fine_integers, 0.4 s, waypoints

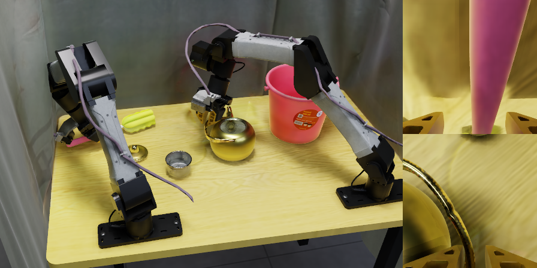R 298 82 85, -25 34 -91, 62 77 12, 13. L 381 395 25, 10 -41 -91, 95 30 -3, 41. Camera -731 306 852, 78 -16 -61, -20 -98 0
29796,8219,8528,-8797,-26179,-3564,1348,38103,39516,2526,16305,22507,-4009,4143

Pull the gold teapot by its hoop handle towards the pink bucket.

30260,8238,9751,-8793,-26190,-3596,1810,36260,37757,6877,17967,22016,-3031,4242
